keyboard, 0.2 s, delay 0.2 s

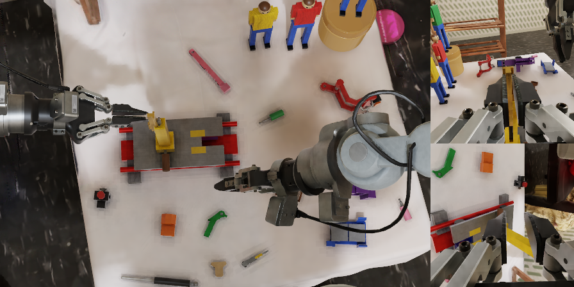R 15 1164 215, -71 70 2, -70 -71 -9, 21. L -122 1118 325, 97 25 5, 5 -1 -100, 6. Camera 1359, 0 97 24, 100 0 0

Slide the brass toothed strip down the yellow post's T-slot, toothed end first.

L> f13 x6
